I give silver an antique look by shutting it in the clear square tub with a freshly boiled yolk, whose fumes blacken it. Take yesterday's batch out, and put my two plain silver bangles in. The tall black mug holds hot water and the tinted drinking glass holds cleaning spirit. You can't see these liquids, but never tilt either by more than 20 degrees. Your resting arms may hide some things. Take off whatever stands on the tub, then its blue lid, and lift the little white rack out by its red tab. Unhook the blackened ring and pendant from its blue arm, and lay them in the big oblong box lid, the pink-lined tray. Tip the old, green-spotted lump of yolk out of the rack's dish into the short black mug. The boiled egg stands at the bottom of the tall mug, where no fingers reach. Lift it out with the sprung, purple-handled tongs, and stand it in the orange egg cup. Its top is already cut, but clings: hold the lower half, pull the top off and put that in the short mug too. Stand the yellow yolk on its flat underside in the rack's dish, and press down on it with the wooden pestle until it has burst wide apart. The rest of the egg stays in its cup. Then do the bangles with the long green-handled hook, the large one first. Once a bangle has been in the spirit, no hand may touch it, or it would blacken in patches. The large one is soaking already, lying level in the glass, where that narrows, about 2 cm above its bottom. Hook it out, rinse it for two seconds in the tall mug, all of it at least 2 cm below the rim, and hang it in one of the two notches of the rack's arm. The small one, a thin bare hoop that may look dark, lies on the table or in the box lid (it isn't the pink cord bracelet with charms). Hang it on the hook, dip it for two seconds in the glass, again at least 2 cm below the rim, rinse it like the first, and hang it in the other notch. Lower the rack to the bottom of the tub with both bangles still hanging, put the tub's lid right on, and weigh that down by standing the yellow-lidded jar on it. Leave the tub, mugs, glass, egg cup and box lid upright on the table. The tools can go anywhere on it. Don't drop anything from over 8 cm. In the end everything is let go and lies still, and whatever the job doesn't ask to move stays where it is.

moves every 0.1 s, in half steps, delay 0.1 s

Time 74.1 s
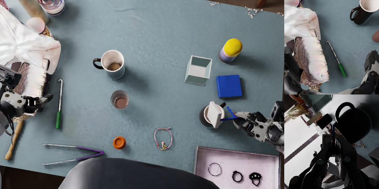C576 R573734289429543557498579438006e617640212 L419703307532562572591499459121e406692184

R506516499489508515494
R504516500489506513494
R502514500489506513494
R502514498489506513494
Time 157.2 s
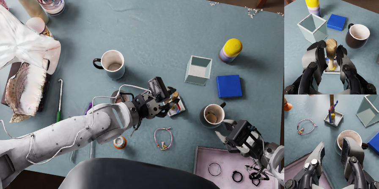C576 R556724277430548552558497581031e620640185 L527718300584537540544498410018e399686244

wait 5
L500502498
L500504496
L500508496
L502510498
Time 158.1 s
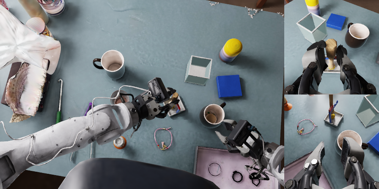C576 R556724277430548552558497581031e620640185 L527719299584537540544497410018e399687243

L500516500
L500520498
L500518498
L500514498
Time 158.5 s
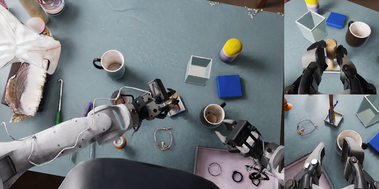C576 R556724277430548552558497581031e620640185 L528721299584536540544497410018e400687243

L498512498
L498510498
L498508498
L498506498
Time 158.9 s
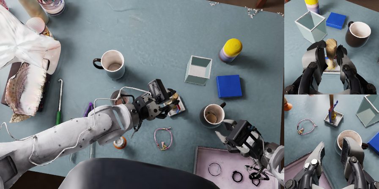C576 R556724277430548552558497581031e620640185 L528722299584536540544497410018e400687243

L498488498
L498472498
L498474500
L500486504
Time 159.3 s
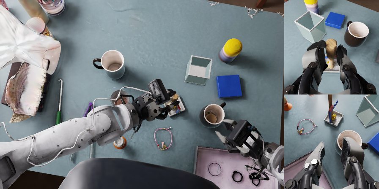C576 R556724277430548552558497581031e620640185 L528719298584537539544497410018e399687243

hold
hold
hold
hold
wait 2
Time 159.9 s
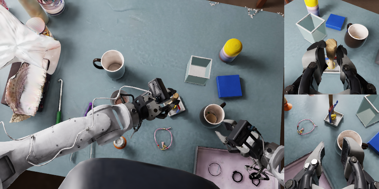C576 R556724277430548552558497581031e620640185 L528718299584537540544497410018e399687243

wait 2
L500504500
L502506502500500502490
L504506502
L506506501498500502490
L504508500
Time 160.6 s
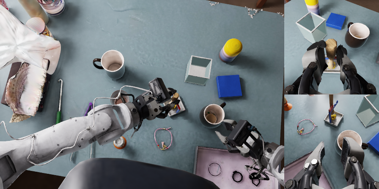C576 R556724277430548552558497581031e620640185 L528720299583538540544497410018e400687243

L502506500
L500508500
L500510498
L500508496
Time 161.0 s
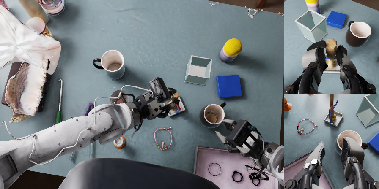C576 R556724277430548552558497581031e620640185 L528721300583539540544497410018e400687243

L500510496
L500512496
L500512496
L499510494
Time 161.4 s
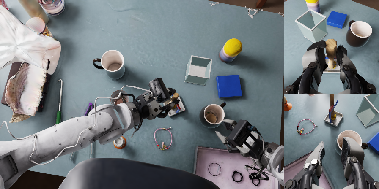C576 R556724277430548552558497581031e620640185 L528722300583538540544497410018e401687243

L499508494
L499508494
L499510494
L499510494
L499508494
L499508494
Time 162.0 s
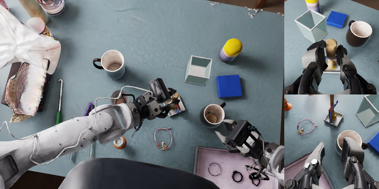C576 R556724277430548552558497581031e620640185 L528722300583538540544497410018e401687243

L499508494
L497506494
L497506494
L499506494
L500506496
L500506496
L500506496
L500506496
L500506496
L500490496
L498470496
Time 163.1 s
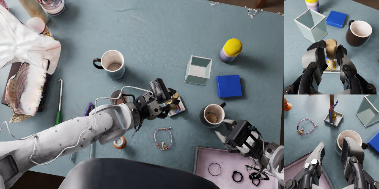C576 R556724277430548552558497581031e620640185 L528722299583539539544497410018e399687243

L475458489
L452452483502500500490
L456468484
L454486483497504508490
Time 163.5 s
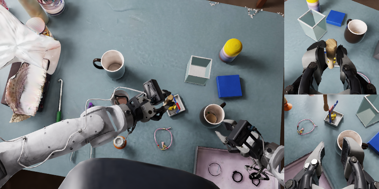C576 R556724277430548552558497581031e620640185 L521716296583540539544498410018e392683242

L441500478493508515490
L429502477494510519490
L456496486497506510490
L459494488497506512490e471480489
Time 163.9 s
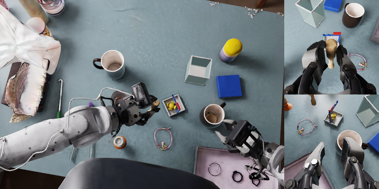C576 R556724277430548552558497581031e620640185 L510718292579551533539498408018e383677240

L446496481496508517490e465472488
L432496479496508521490
L458496486497506512490
L460492486497506512490
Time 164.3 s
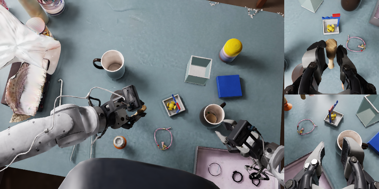C576 R556724277430548552558497581031e620640185 L499720288574562526535498406018e377671239

L444492482496508519490
L432492481496510522490
L459490490499506512490
L459490488499506512490
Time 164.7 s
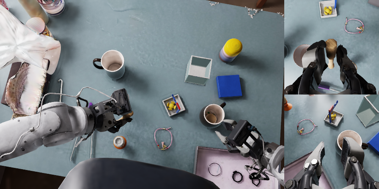C576 R556724277430548552558497581031e620640185 L489721284567571520530499405018e371664238

L446492479496510517490
L432492481496510521490
L459492492499506512490
L459492488499506514490e485476487
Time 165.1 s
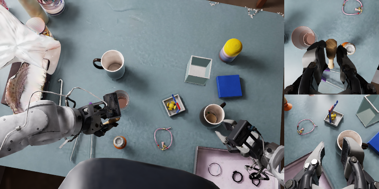C576 R556724277430548552558497581031e620640185 L478721280558580514525499403018e366655236

L446492479498510518490e482468484
L433494477498510522490
L458496486499506514490
L458494484499506512490
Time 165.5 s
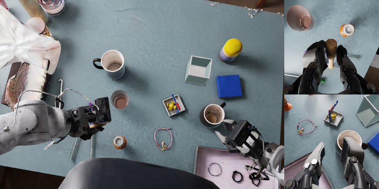C576 R556724277430548552558497581031e620640185 L467721276548587510520500402018e363650234

L444494480498508518490
L432496479498510522490
L461494488499506514490
L459494488499506514490
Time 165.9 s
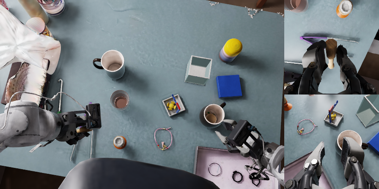C576 R556724277430548552558497581031e620640185 L455722271536593505514500401018e361641231

L446492481500508518490
L432494479500510522490
L460494486501508514490
L460500486499508514490
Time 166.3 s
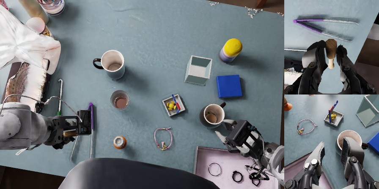C576 R556724277430548552558497581031e620640185 L444722267524597503509500400018e359635229

L446502479500510520490
L433504477500510524490
L437514474498510524490
L437522474499510526490
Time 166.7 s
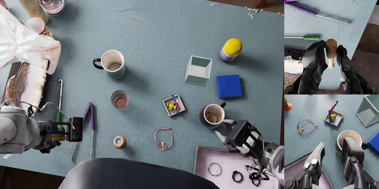C576 R556724277430548552558497581031e620640185 L431725263508600501502501400018e358630227

L447522475500510522490
L455532476500510522490
L456546478500512524490
L464546480500510522490
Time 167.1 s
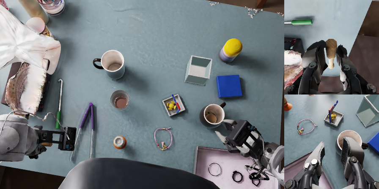C576 R556724277430548552558497581031e620640185 L420732259490599503494502400018e359633227

L468552481500508520490
L474560485500508520490
L474566483500508522490
L487542487499506512490
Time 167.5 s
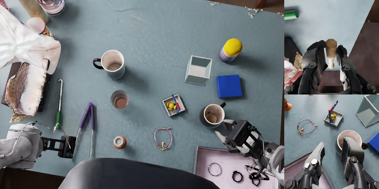C576 R556724277430548552558497581031e620640185 L413742257476597505488502401018e360641228

L491538489499504508490
L488540497501504512490e512546495
L489544491499504512490e512546495
L493536493501504508490
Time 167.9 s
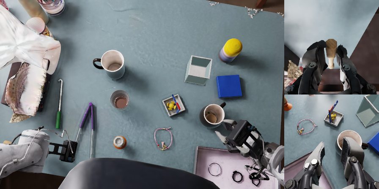C576 R556724277430548552558497581031e620640185 L409752255466594506485501401018e362651228

L493526495501504506490
L497522494
L502518498
L504516500
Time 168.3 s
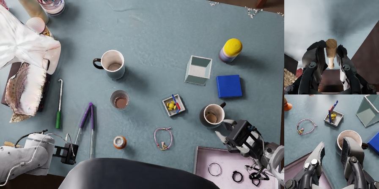C576 R556724277430548552558497581031e620640185 L408757254463593507483501401018e363655228

L504512502
L502512500
L502512500
L504512500
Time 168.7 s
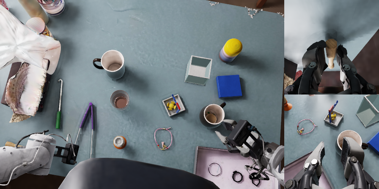C576 R556724277430548552558497581031e620640185 L408759254463593507483501401018e364656228

L504508502
L504504500
hold
L504500500
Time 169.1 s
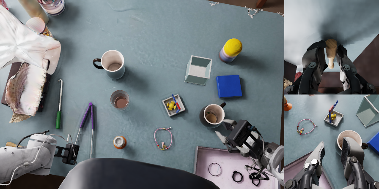C576 R556724277430548552558497581031e620640185 L408760254463593507483500401018e364657228

L504500502
L504500502
L504500502
L504500502
Le501496510
Le501496510
L500498504
L500498504502500500527
L502498504502500500527
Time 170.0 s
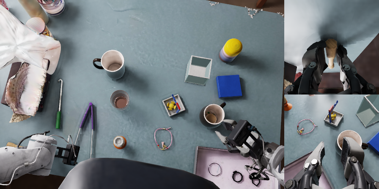C576 R556724277430548552558497581031e620640185 L408760254463593507483500402021e364657229

L502498504500500500523
L502498504500500500506
L502498504
L502498504
